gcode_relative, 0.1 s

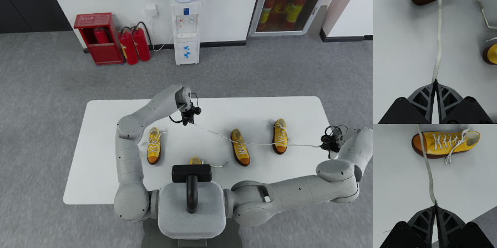R 321 -680 195, 29 4 -96, 90 -36 26, 3. L 499 -16 154, -7 -25 -97, -97 26 0, 3. Camera -129 1 1268, 49 2 -87, -1 -100 -2

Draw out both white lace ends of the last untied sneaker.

T1 G91 G1 X0.3 Y-0.5 Z0.5 A0.0 B0.0 C0.0 S0.0
T2 G91 G1 X0.2 Y0.3 Z0.0 A0.0 B0.0 C0.0 S0.0
